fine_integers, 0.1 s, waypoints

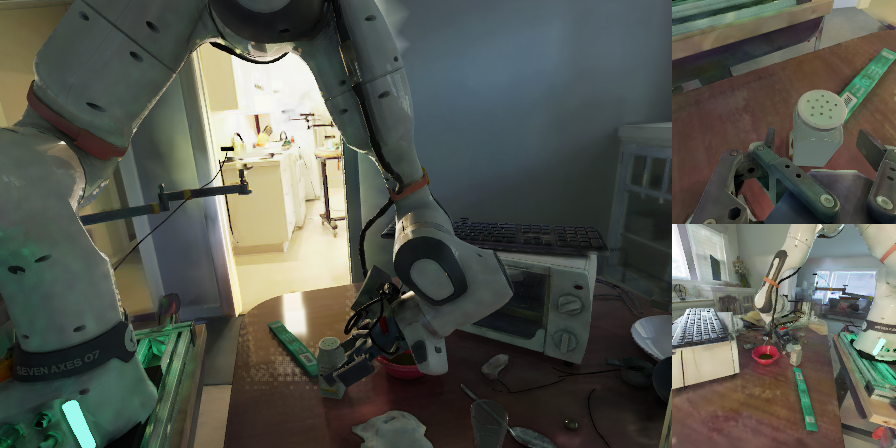R 340 79 58, -70 41 -58, 52 86 -2, 88. Camera 242 -486 493, 21 94 -28, 97 -24 -8
34041,7915,5789,-6043,-21180,-2827,8798

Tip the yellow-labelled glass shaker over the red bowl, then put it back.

33521,7809,5468,-5831,-21560,-2895,4815
